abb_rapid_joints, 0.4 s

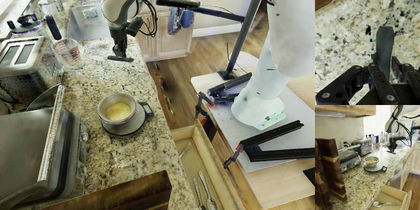R joints -31 27 -9 -107 7 133 -18, 488 -409 65, -1 0 -100, 44 90 0, 27. Camera 509 365 556, -17 -64 -75, -97 25 0
MoveAbsJ [-31.4,26.7,-9.3,-107.3,6.6,133.4,-18.4], vmax, fine, tool0;
g_MoveTo 27.0;

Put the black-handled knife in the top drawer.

MoveAbsJ [-30.2,14.9,-7.2,-122.4,4.9,139.2,-26.0], vmax, fine, tool0;
g_MoveTo 0.0;
